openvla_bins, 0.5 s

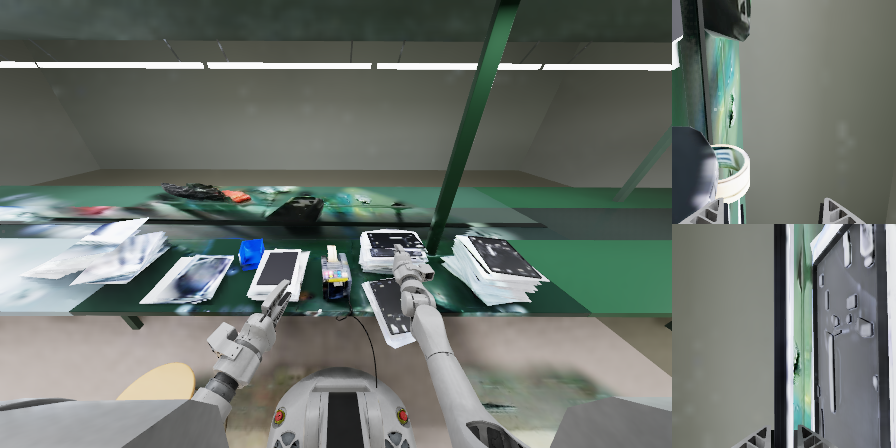R 274 107 866, 9 -39 92, -1 92 39, 9. L -153 203 584, 29 -48 83, 1 -87 -50, 44. Base. Camera 672, 0 -87 -50

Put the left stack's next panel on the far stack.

126 136 132 128 128 128 0 127 128 127 128 128 128 93 128 128 128
